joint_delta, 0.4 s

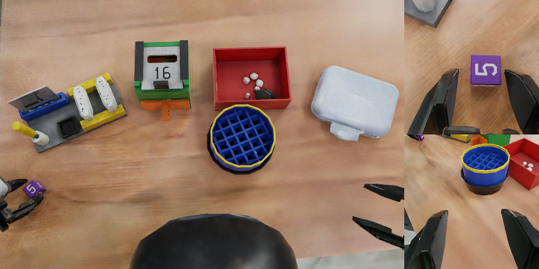R joints 50 -61 -36 -13 59 -16 76, 130 -234 156, 44 80 -40, 85 -52 -10, 49. L joints 3 66 11 39 -29 -12 -75, 187 348 13, 46 -52 -72, -71 -70 5, 44. Camera 113 16 689, 25 -1 -97, -4 -100 0

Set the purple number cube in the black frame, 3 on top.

R500500500500500500500501 L495492492508507491505456
